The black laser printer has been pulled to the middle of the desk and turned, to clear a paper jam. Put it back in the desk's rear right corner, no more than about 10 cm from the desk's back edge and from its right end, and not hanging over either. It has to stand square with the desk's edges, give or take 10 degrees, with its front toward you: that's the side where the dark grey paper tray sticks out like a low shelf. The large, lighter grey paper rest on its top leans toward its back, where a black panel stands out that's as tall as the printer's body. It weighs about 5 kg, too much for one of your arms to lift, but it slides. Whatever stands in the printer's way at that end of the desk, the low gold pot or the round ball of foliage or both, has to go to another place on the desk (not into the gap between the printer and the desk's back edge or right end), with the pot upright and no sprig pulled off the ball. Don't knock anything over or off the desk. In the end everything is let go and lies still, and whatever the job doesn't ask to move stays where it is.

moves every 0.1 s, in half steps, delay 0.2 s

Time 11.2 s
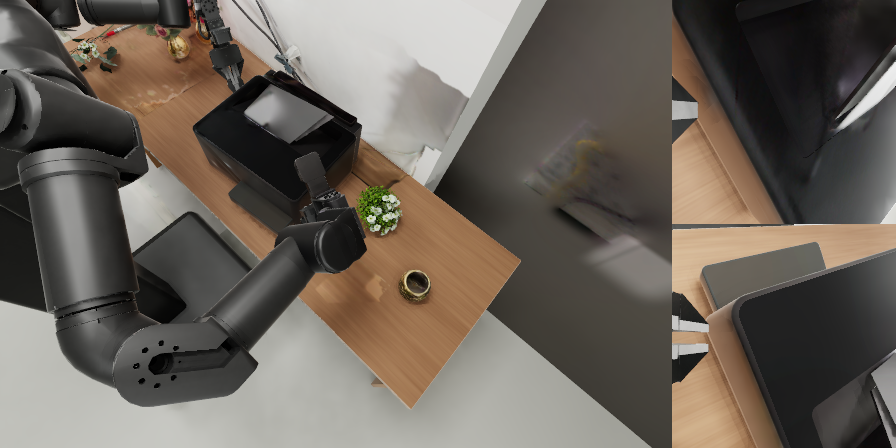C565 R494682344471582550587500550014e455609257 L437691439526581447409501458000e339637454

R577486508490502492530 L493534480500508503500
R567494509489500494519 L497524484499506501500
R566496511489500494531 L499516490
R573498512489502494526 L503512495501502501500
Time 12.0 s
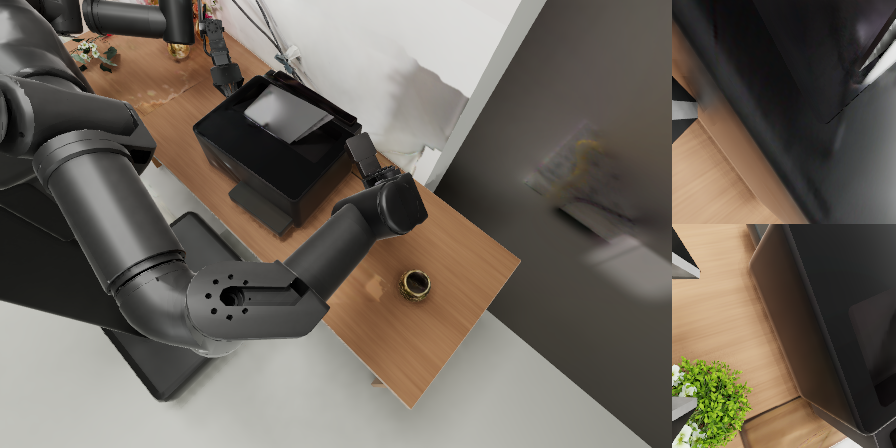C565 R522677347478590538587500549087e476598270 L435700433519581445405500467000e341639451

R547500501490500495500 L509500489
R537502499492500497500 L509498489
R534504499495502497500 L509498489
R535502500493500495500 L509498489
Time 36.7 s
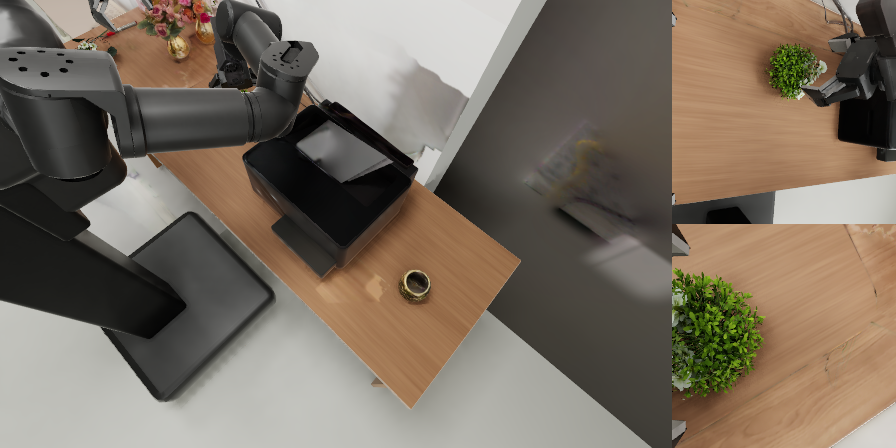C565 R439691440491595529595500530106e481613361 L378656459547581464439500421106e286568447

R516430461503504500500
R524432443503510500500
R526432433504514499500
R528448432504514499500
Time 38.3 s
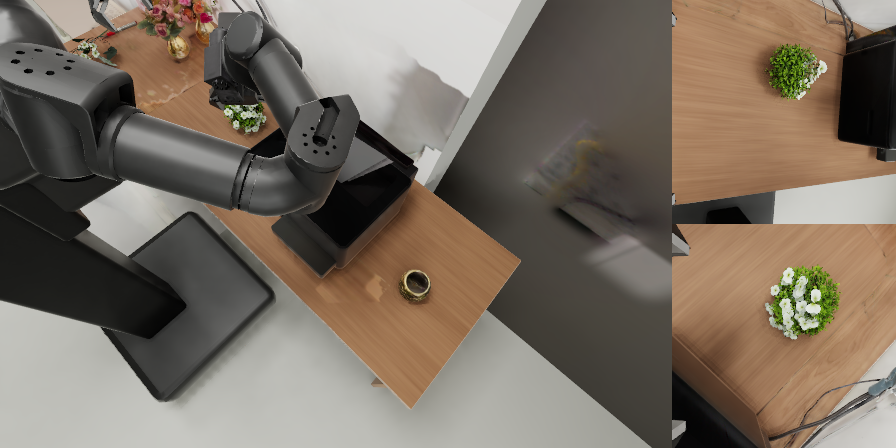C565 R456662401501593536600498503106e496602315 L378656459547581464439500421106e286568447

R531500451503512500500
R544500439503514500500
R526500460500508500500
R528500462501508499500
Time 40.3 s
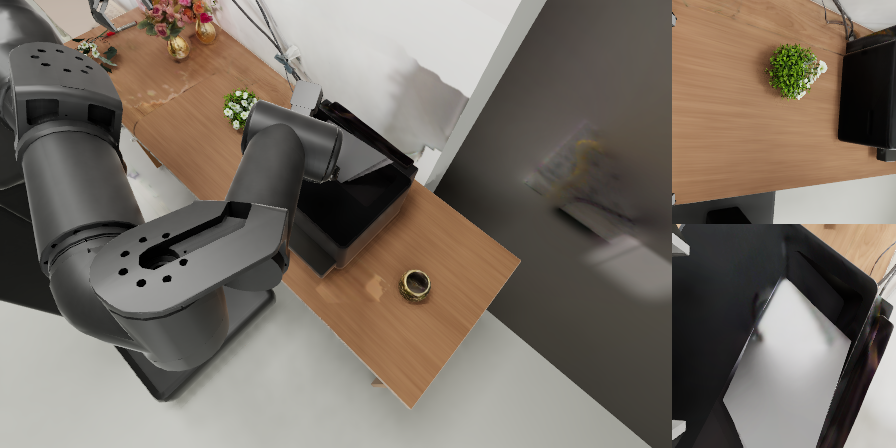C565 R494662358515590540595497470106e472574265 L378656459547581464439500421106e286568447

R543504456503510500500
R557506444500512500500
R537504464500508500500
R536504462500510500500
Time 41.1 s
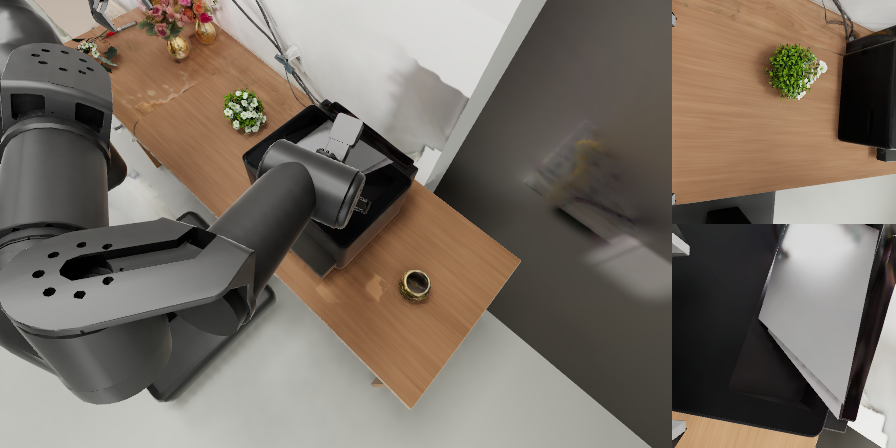C565 R511663342521589540590498457106e463568260 L378656459547581464439500421106e286568447

R545506454503510500500
R558506442501514499500
R535506464500508500500e500488503
R535508464500508500500e503490506
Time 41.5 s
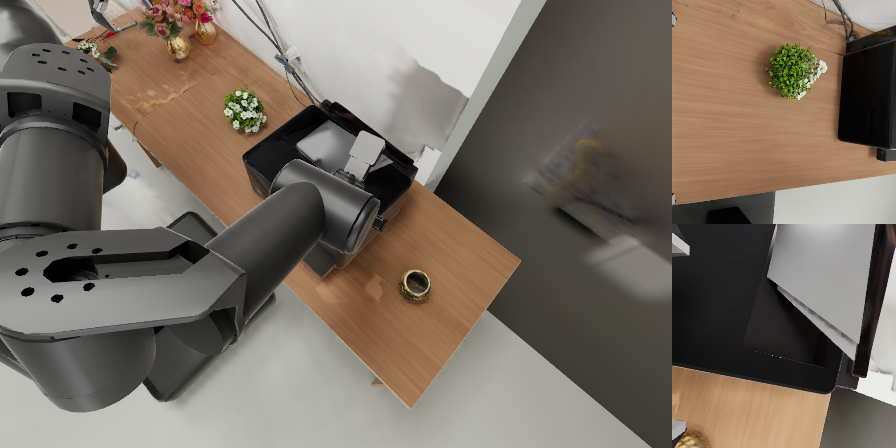C565 R520663334524588540587498451106e461567259 L378656459547581464439500421106e286568447

R542514454501510501500
R555516442501514499500
R533512465500508500500
R530518468500506500500
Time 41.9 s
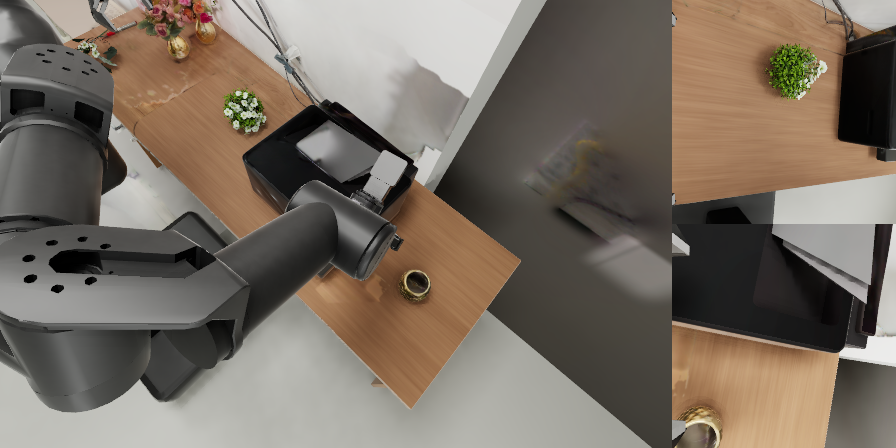C565 R528665326527588540584499445106e461566259 L378656459547581464439500421106e286568447

R540524458500508500500
R550530445500512500500
R532520466500508500500
R529524469500508500500
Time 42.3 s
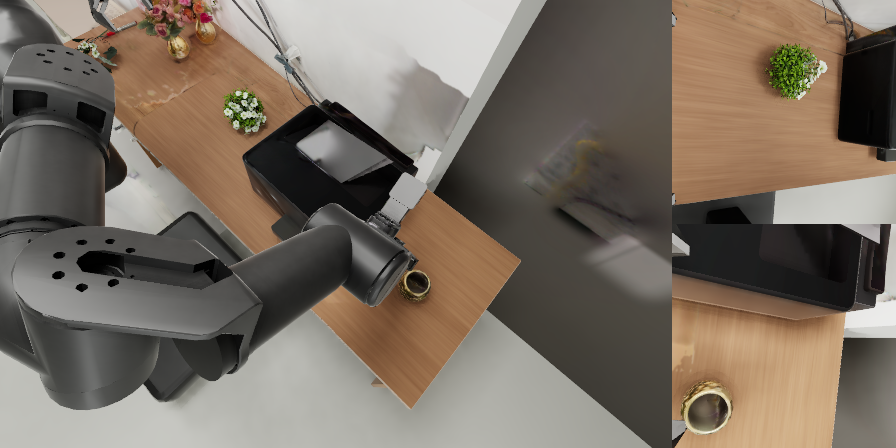C565 R536668318530587539580499440106e463568260 L378656459547581464439500421106e286568447

R539532462503508500500
R544540453501510501500
R542546454500508500500
R536548462
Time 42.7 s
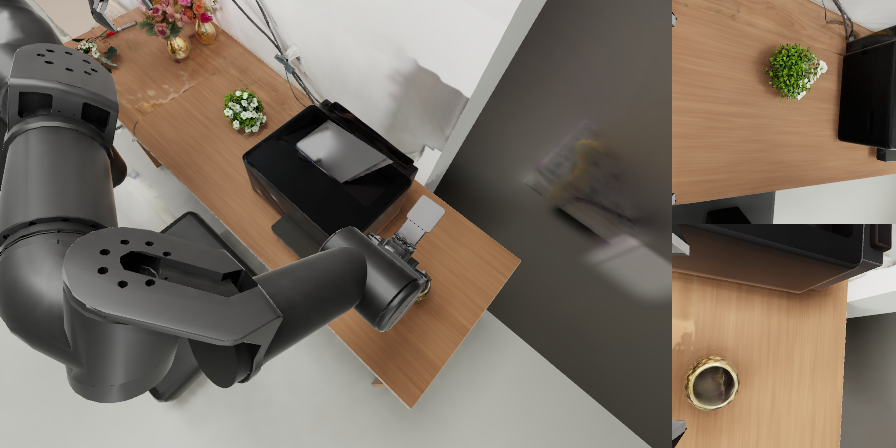C565 R543673311532587538576500435106e466572261 L378656459547581464439500421106e286568447

R529546466499504501500
R518528478
R514524485
R512526486
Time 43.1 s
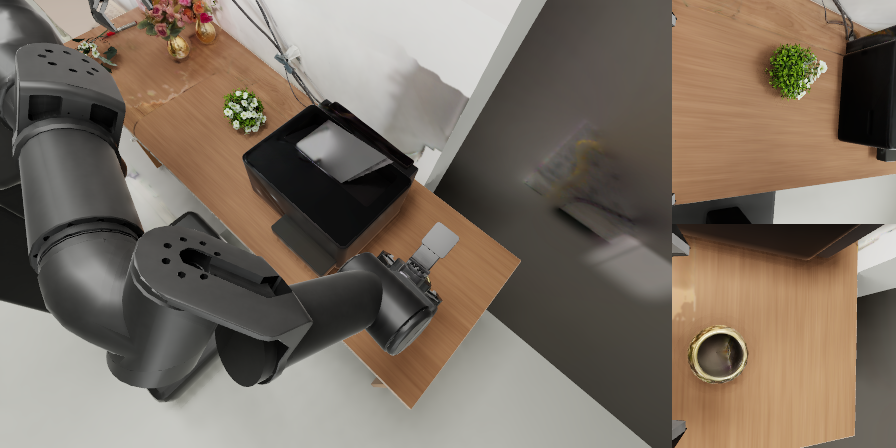C565 R550681305534587537574500433106e471577263 L378656459547581464439500421106e286568447

R509528486
R508524488
R508520490
R506514492
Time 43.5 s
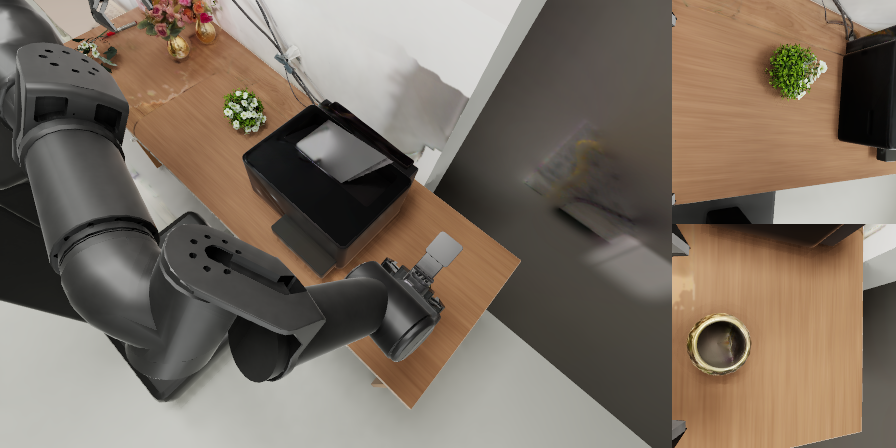C565 R553685303534586537574500432106e473579265 L378656459547581464439500421106e286568447

R505512493
R505512493
R502514493
R503514492
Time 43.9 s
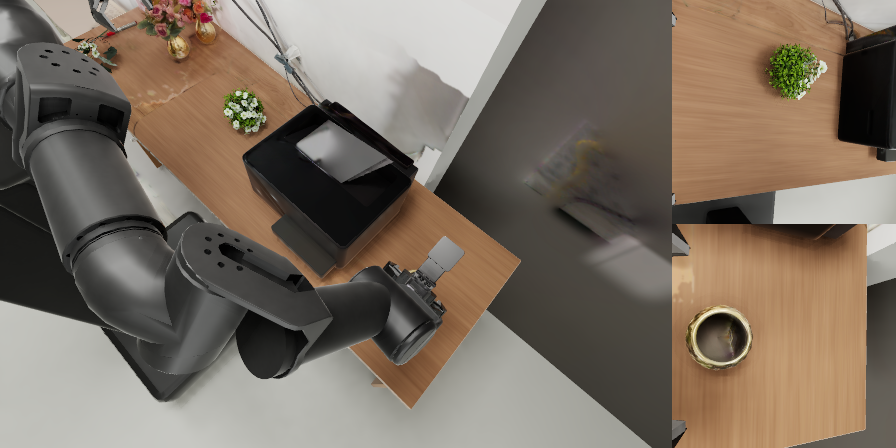C565 R554688302534587537574500432106e474581266 L378656459547581464439500421106e286568447

R502510493
R500506497
hold
hold
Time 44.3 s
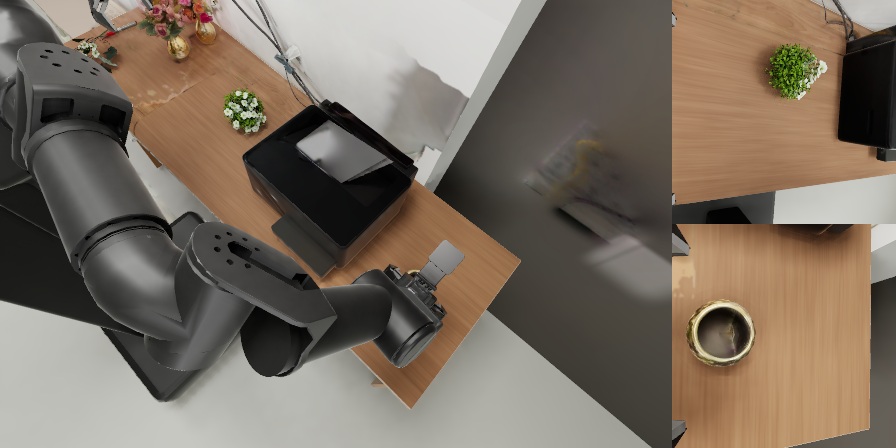C565 R555690301534587537574500433106e476583267 L378656459547581464439500421106e286568447

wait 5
R505520509
R509542519
R511558525
R516560524
R517556519
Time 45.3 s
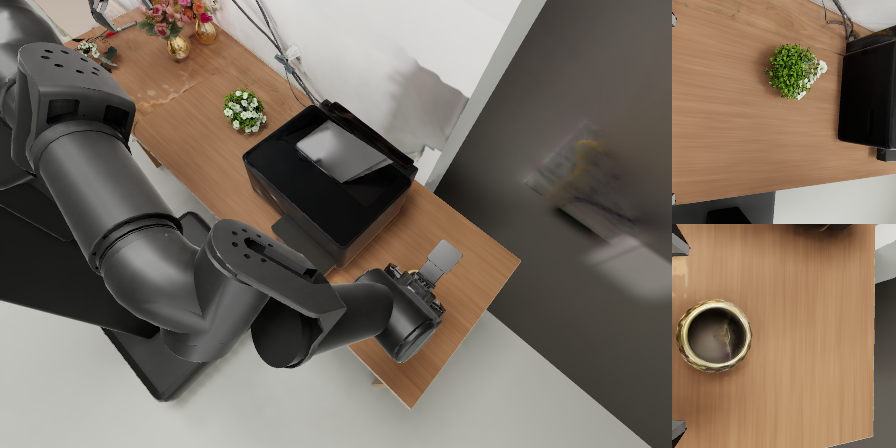C565 R556695304533587537574500433106e478587270 L378656459547581464439500421106e286568447

R516550518
R515542514
R513538515
R511524509500502500492
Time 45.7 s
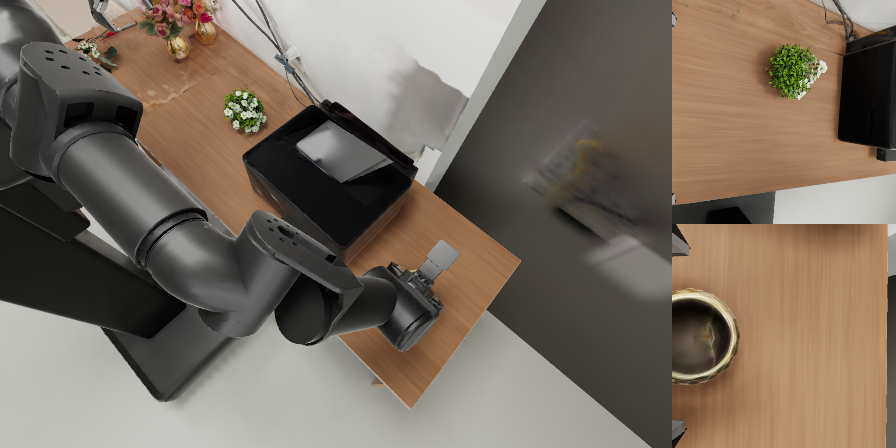C565 R560706308534587537574500433106e483595277 L378656459547581464439500421106e286568447

R504514504500502500492
R503504500500500500484
R501502499500500500484
R501500499500500500484
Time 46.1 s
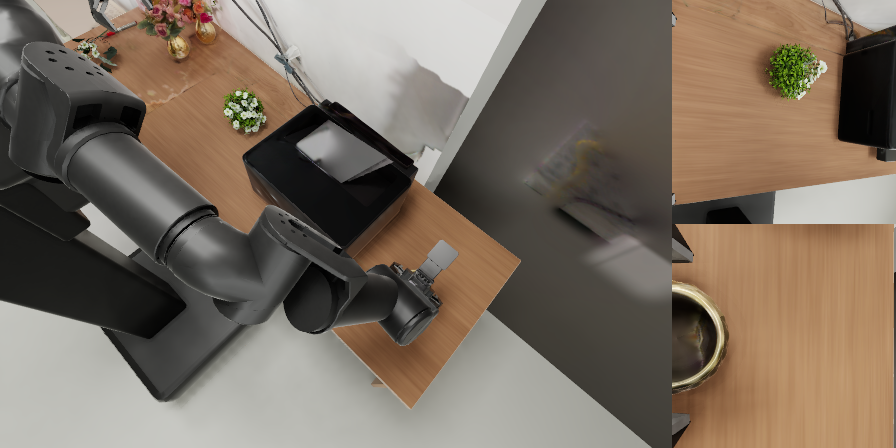C565 R561710310534587537574500432098e485599280 L378656459547581464439500421106e286568447

R500500500500500500484
R500500500500500500484
R500500500500500500484
R500500500500500500484
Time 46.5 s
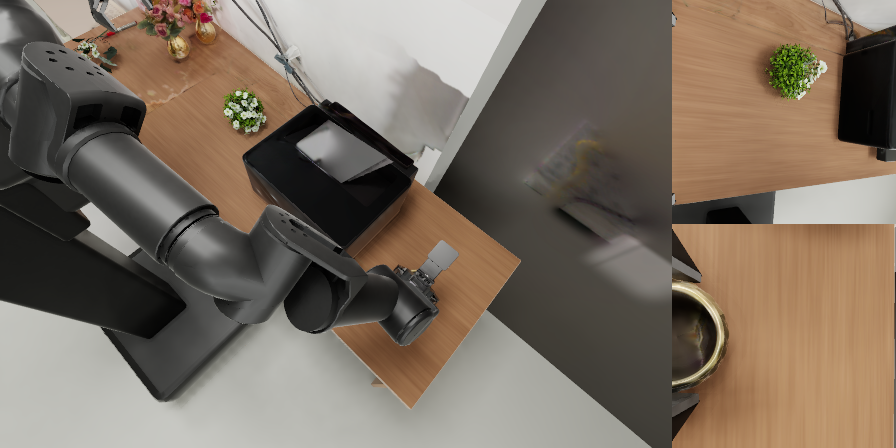C565 R562710310534587537574500432078e485599280 L378656459547581464439500421106e286568447

R500500500500500500492
R500500500500500500492
R500500500500500500492
hold
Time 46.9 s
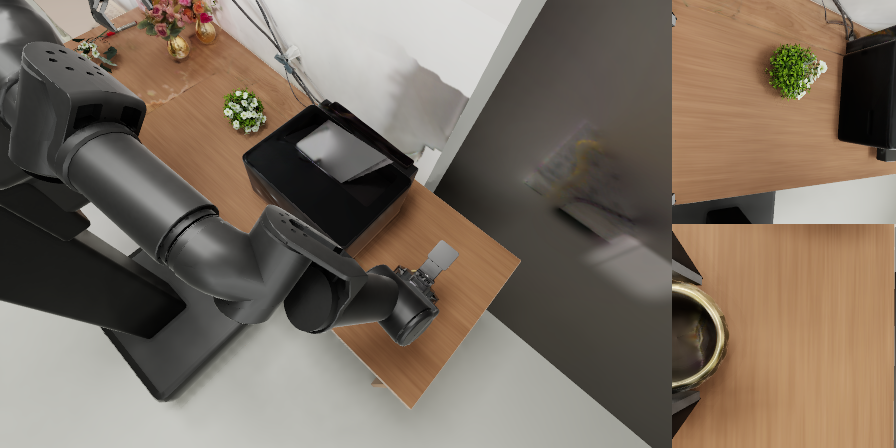C565 R562710310534587537574500432076e485599280 L378656459547581464439500421106e286568447

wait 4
R500482500
R500466500
R504434504
R504414507
R498400518503498497490
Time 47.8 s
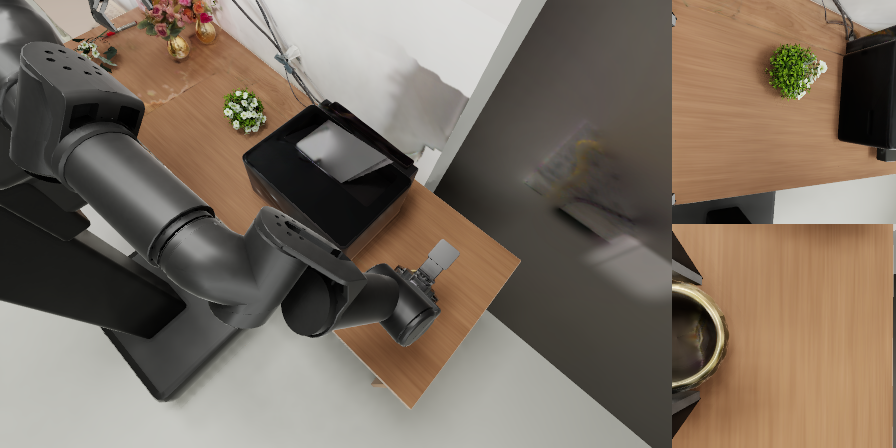C565 R560707309532587536574500433076e483596278 L378656459547581464439500421106e286568447

R487398528
R474396542503494497490
R465396551503492497490
R462396556503490497490
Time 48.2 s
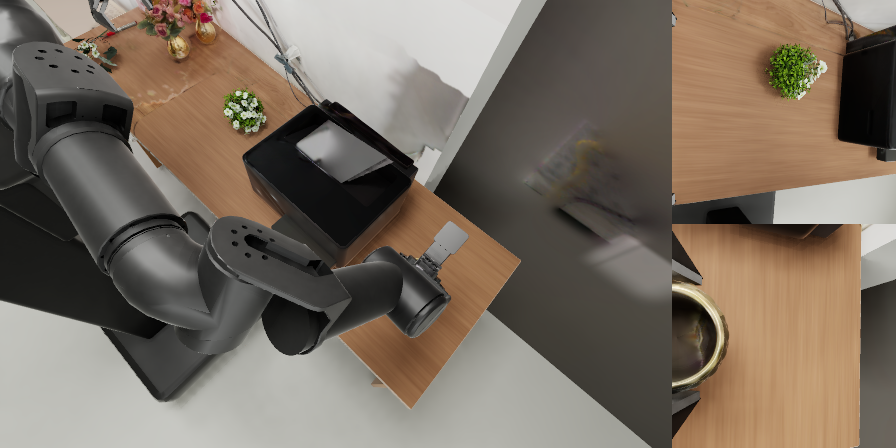C565 R557689311532587536575501433076e478585270 L378656459547581464439500421106e286568447

R459396556503490497490e467446478
R460396555502490496490e468448483
R455402549499490499490
R458406549501492499490
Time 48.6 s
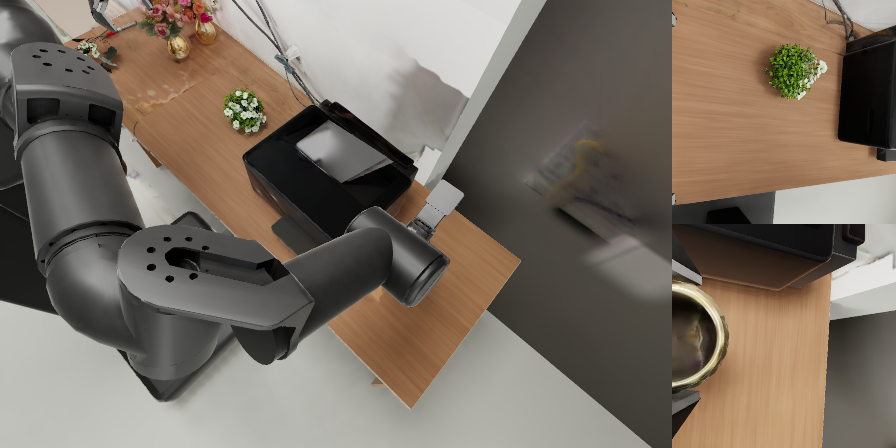C565 R549669321530587539578501438076e471576264 L378656459547581464439500421106e286568447

R465406548503492497490
R475430536500494497490
R485450525
R492474512
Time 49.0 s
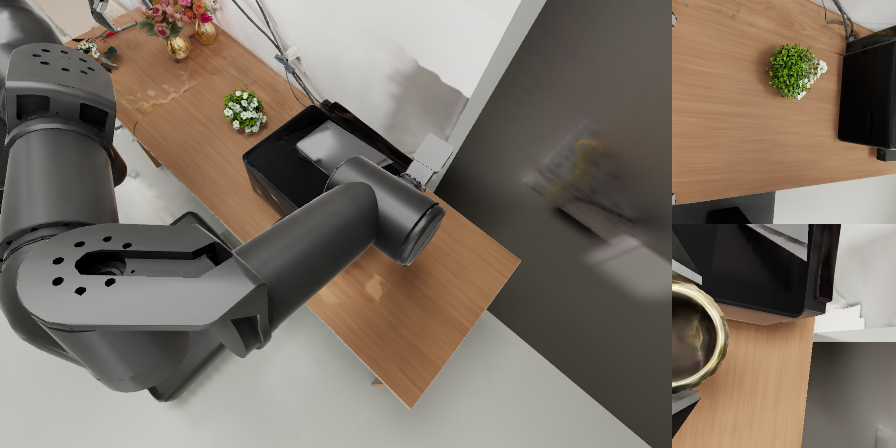C565 R540652330528587541582501442076e466569262 L378656459547581464439500421106e286568447

R500486506
R501494501
R501494501
R500496503
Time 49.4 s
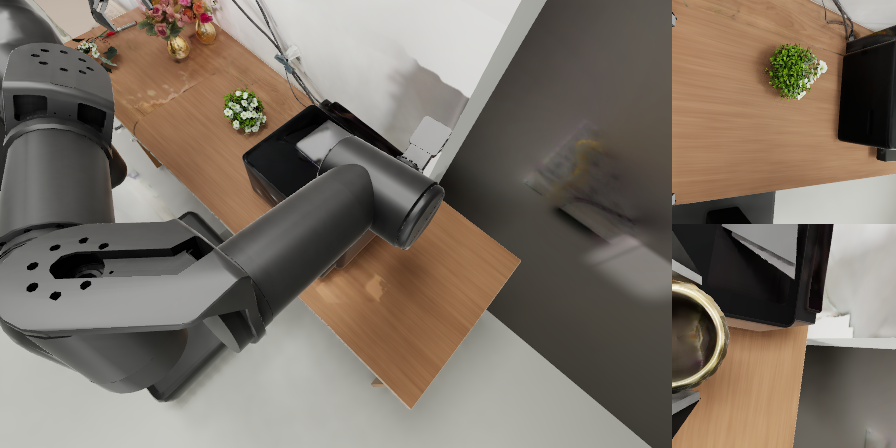C565 R539648332528587541582500443076e465568261 L378656459547581464439500421106e286568447

R500496503
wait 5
R479498519500494500490
R458498540500490500490
R445498552500488500490
R445500552500488500490
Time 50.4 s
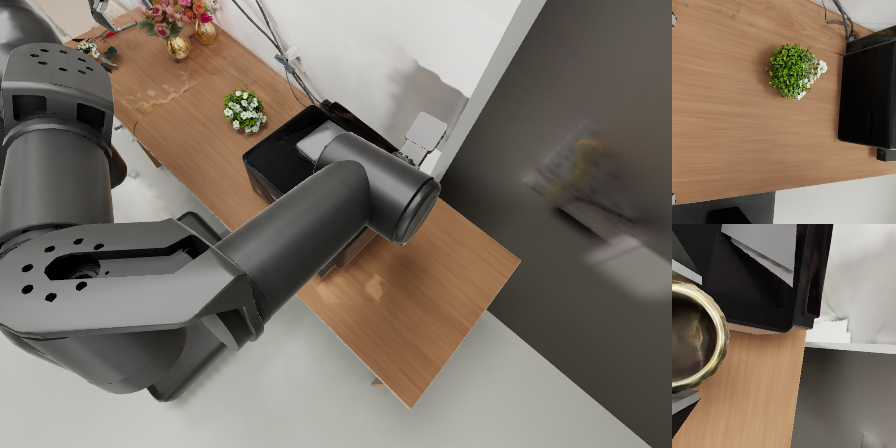C565 R536647335528587541583500445076e465568261 L378656459547581464439500421106e286568447

R443500554501488501490
R466500534501492501490
R466498534500492500490
R455498543500492500490
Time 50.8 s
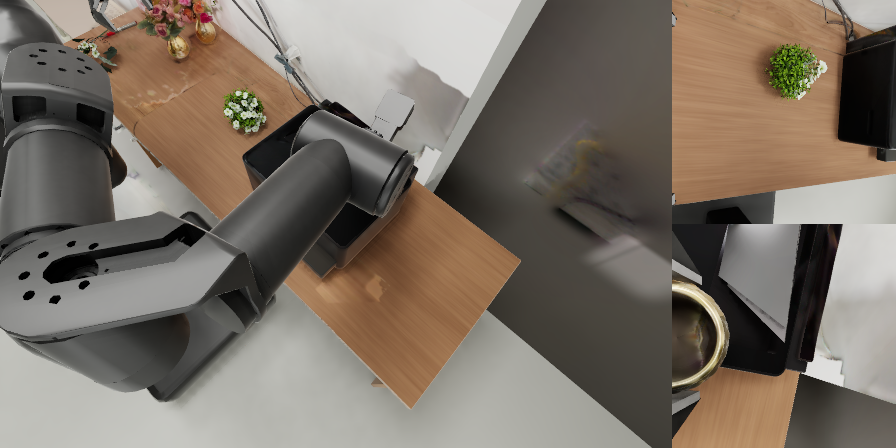C565 R526647344524587543587500451076e465569261 L378656459547581464439500421106e286568447

R442500555501488501490
R464500532500492500490
R463500533500492500490
R455500543501490499490
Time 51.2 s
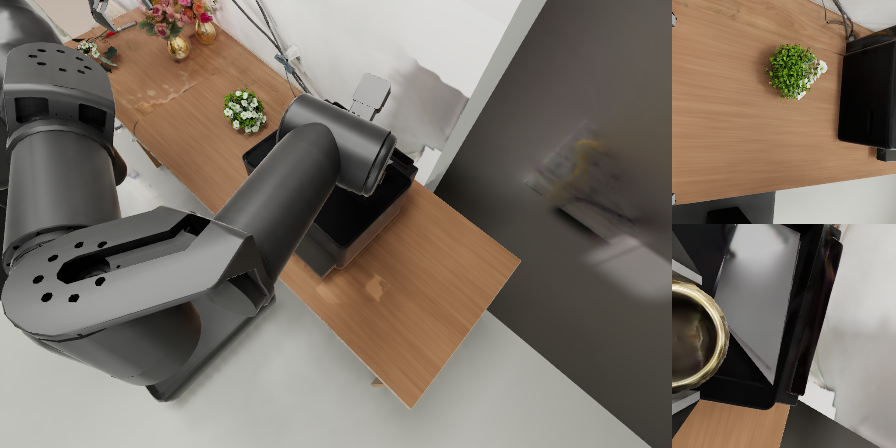C565 R517647352522587545590500456076e467570262 L378656459547581464439500421106e286568447

R442500555501486501490
R464498535500492500490
R464498535500492500490
R454500541500490500490
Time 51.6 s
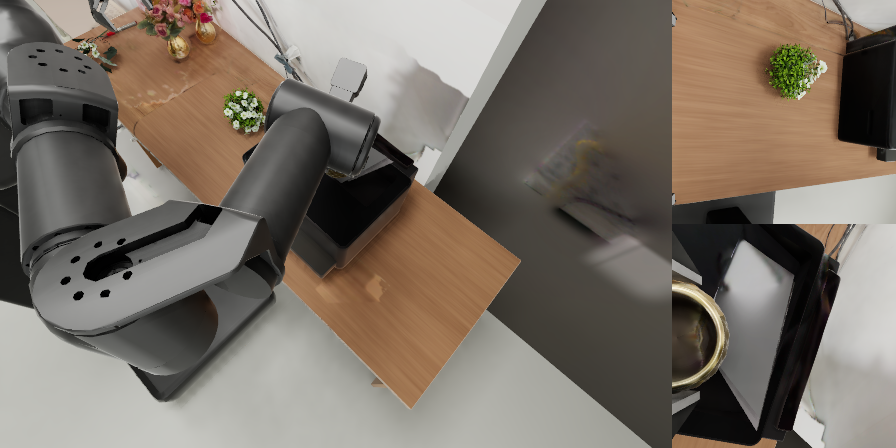C565 R509647360519587546592500461076e470572264 L378656459547581464439500421106e286568447

R440500553501488501490
R463502533500492500490
R463502533500492500490
R454500541500490500490
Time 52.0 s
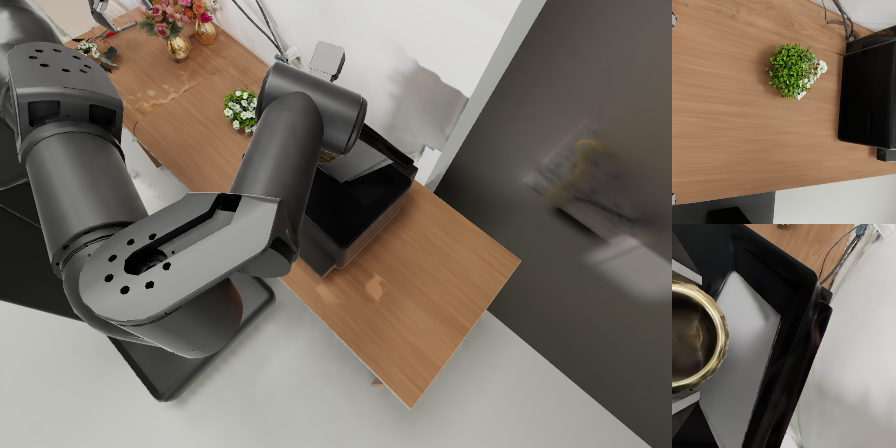C565 R500646368517586547594500467076e474575267 L378656459547581464439500421106e286568447

R440500553500486503490
R463502533500492500490
R461502535501492501490
R452500543500490500490
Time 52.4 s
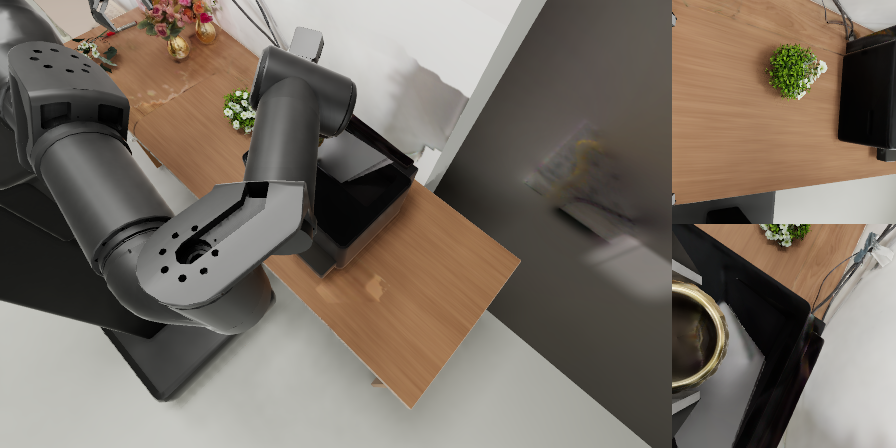C565 R492646376514587548596500473076e480580273 L378656459547581464439500421106e286568447

R440500553501488501490
R461500535501492501490
R463500533500492500490
R455498543500490500490
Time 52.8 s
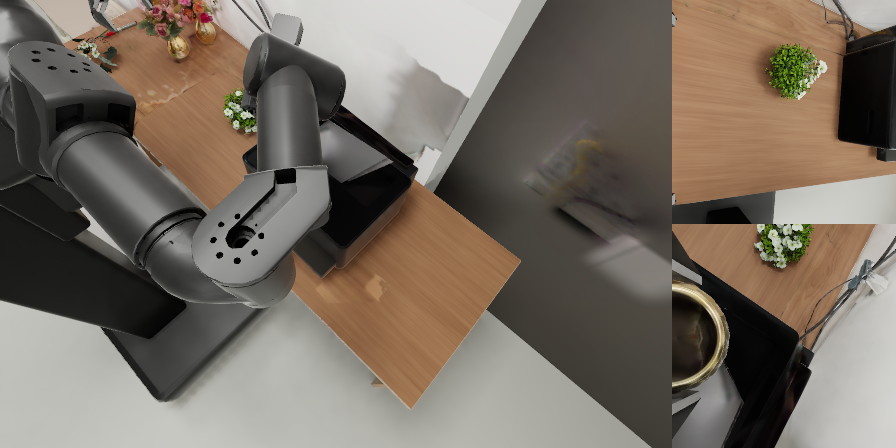C565 R483646384511587549598500478076e486586280 L378656459547581464439500421106e286568447

R442498555501488501490
R464500535501492501490e519544548
R463502533500492503490e516546550
R457502542499492501490
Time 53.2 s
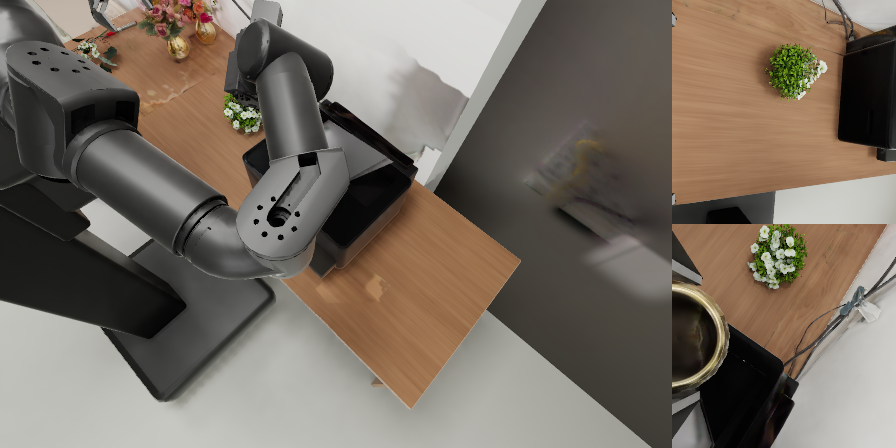C565 R474645392508586550599499485076e491593290 L378656459547581464439500421106e286568447

R441502551500488503490
R464500535501492501490
R460508528500494500490
R449516530500492500490
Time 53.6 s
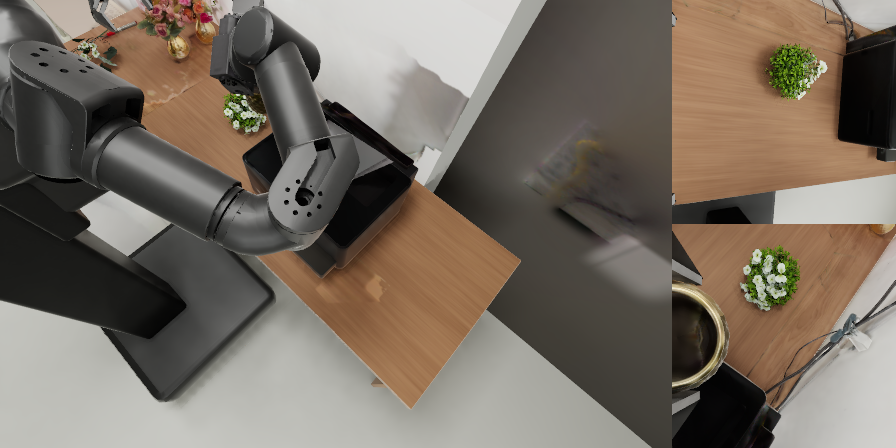C565 R465645400505586550600500491076e494602302 L378656459547581464439500421106e286568447

R435518532500490503490
R439528519499492501490
R436538509499492501490
R435544502499492501490
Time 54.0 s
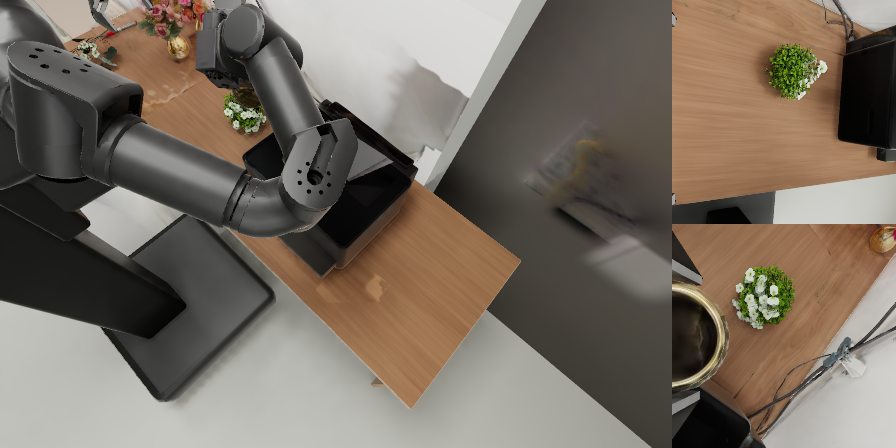C565 R456648405503586550600499495076e494607311 L378656459547581464439500421106e286568447

R434546498500494503490
R434548495500494503490
R431550492499494501490
R454532493
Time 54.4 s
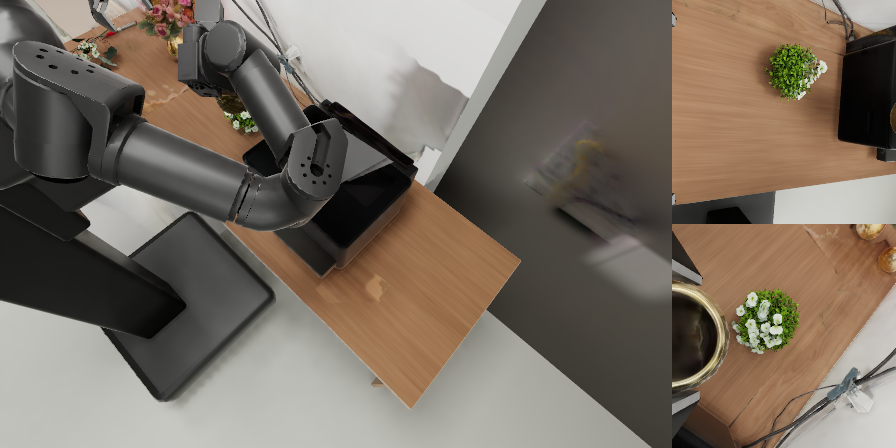C565 R444656406501586551600499499076e492614316 L378656459547581464439500421106e286568447

R456536493497496503490
R456548499500496500490
R444558494497494503490
R455564495
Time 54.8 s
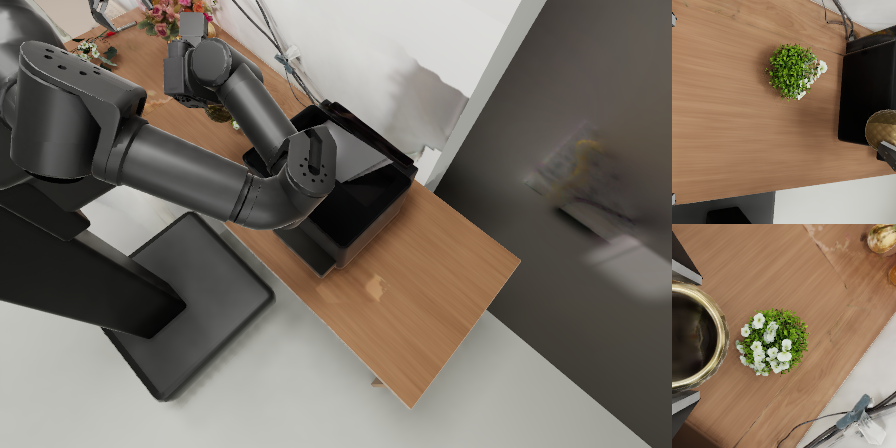C565 R436663406500586551600499502076e489621319 L378656459547581464439500421106e286568447

R470572497
R475576496e479530489
R478576496
R482578495
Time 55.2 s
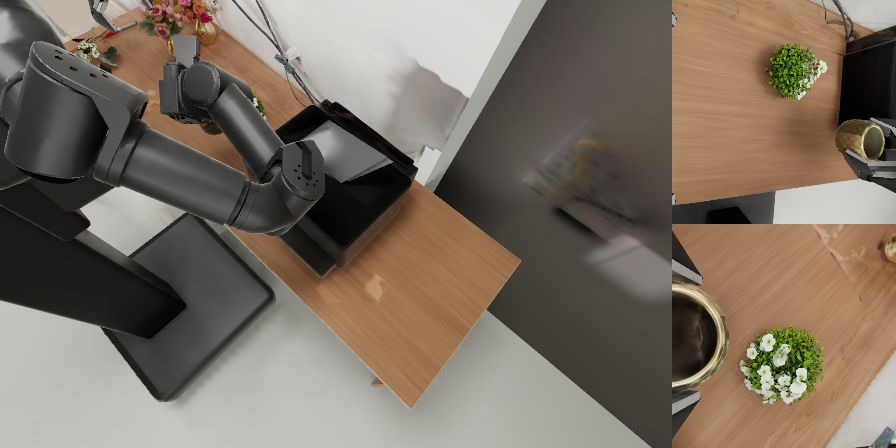C565 R429676406499586551600499504076e484629320 L378656459547581464439500421106e286568447

R485580495
R488552495
R488552495
R487564501
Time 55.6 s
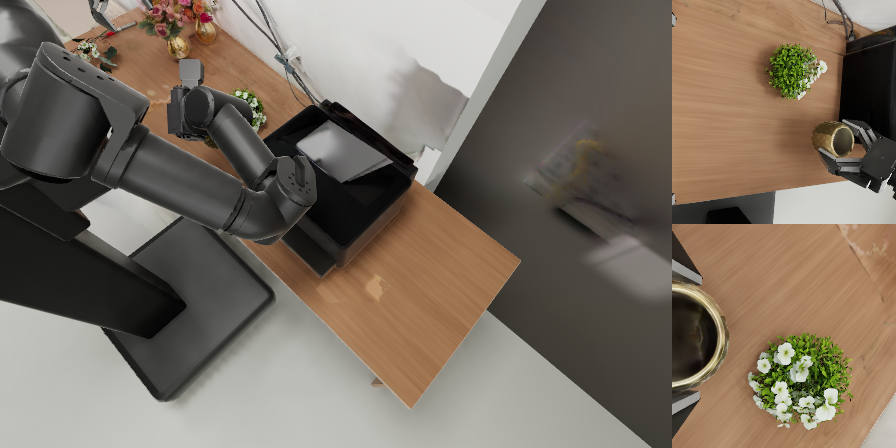C565 R426690406499587550600499504076e481634318 L378656459547581464439500421106e286568447

R486572494
R488564495
R489562497e474524489
R490548495e479520489
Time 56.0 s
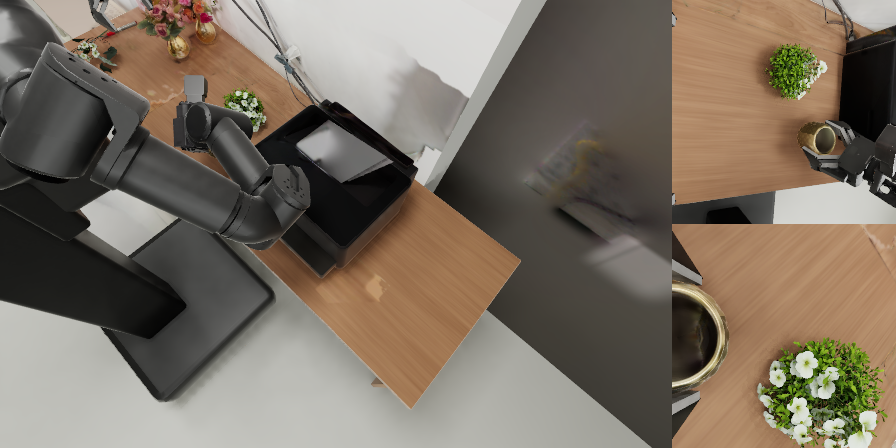C565 R425701406499586550600499504076e478637317 L378656459547581464439500421106e286568447

R492534494
R496516498
R495510497
R494504500501498501531
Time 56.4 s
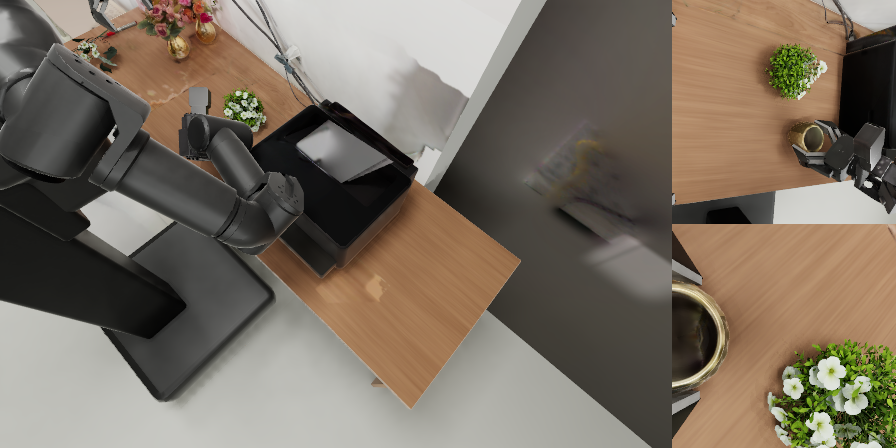C565 R425709406499587550600499504076e475640316 L378656459547581464439500421106e286568447

R494504500501498501531
R496504496500500500524
R496502496499500501507
R496502498
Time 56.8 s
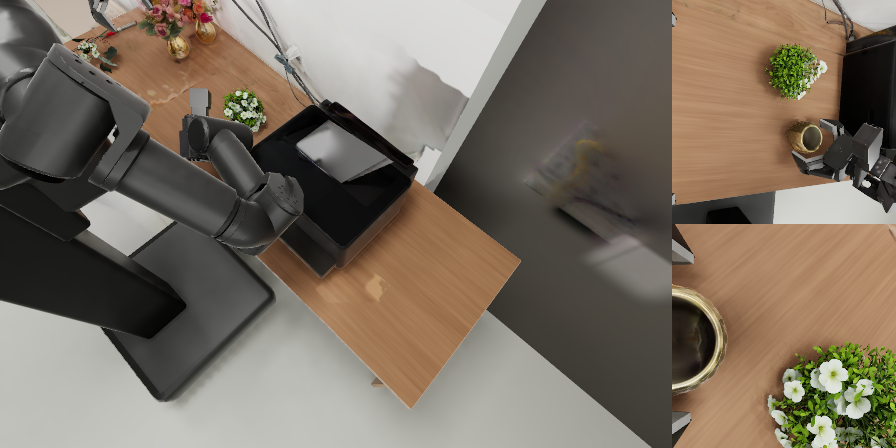C565 R424710406498586550600500504102e475640316 L378656459547581464439500421106e286568447

hold
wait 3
R500492497
R502484493
R502464487
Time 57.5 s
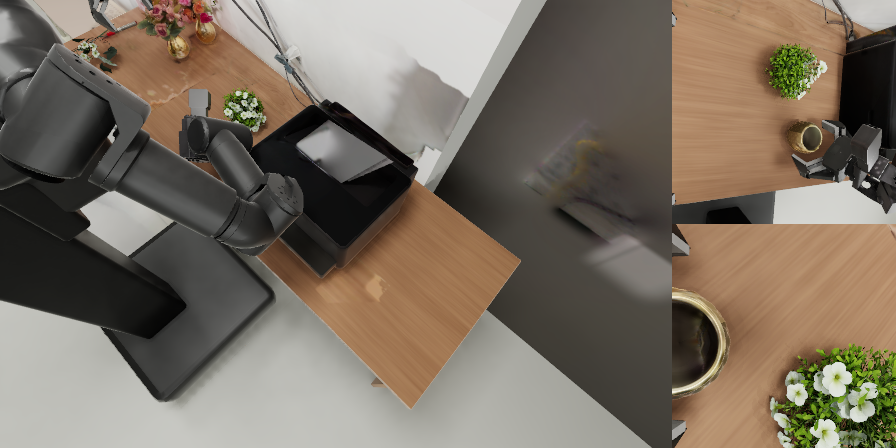C565 R424710406498587550600500504106e475640315 L378656459547581464439500421106e286568447

R504448480
R503430479500498497500
R504422480497494494500
R508414490493488493500
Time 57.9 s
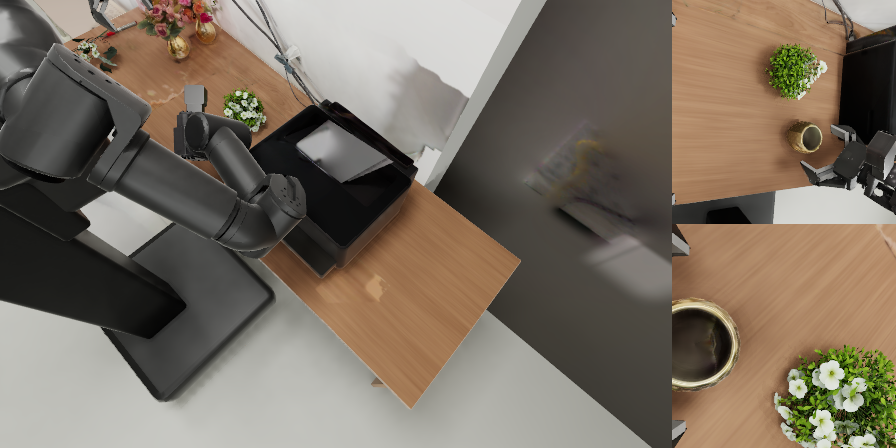C565 R424703402498587549600500504106e477638314 L378656459547581464439500421106e286568447

R516412497489484488500e520482546
R533432513487478482500e522476566
R546458521484476482500
R564482526483476481500
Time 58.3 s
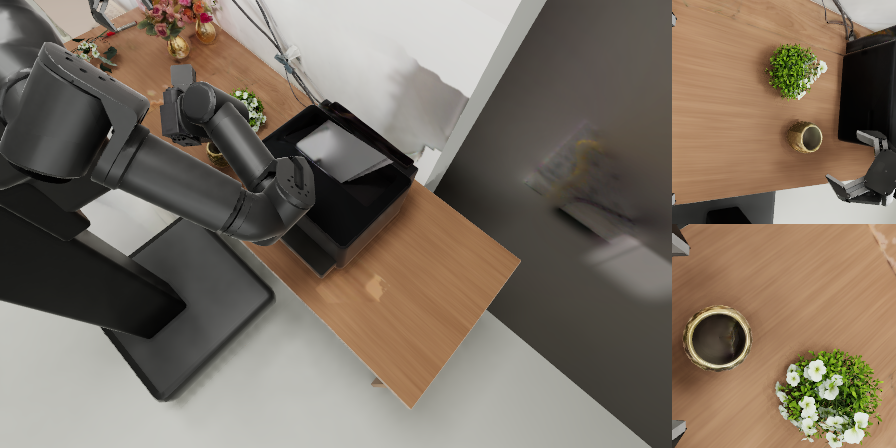C565 R425687398498591541599495515106e481633320 L378656459547581464439500421106e286568447

R569494526480474481500
R571500525477476480500e528430579
R569498526478476479500e524424578
R572498524480474478500
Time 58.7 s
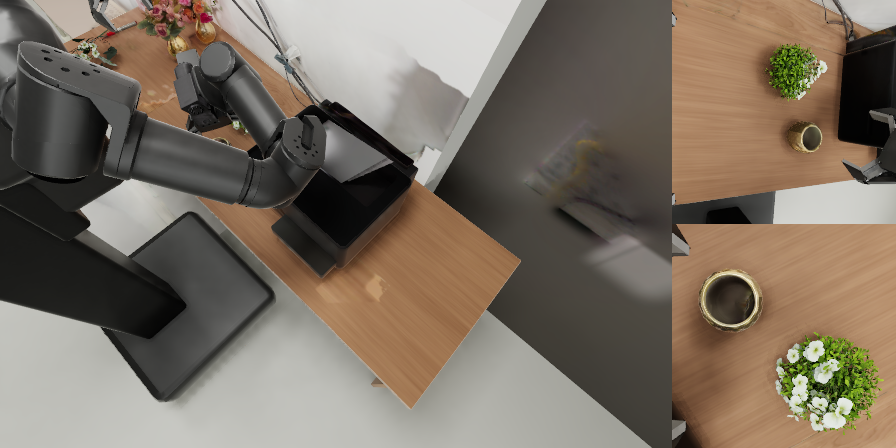C565 R436684402503596527593487534106e485625334 L378656459547581464439500421106e286568447

R570498524480474481500
R567502523478476482500e499436565
R564502523478476482500e503406570
R565516512481476479500
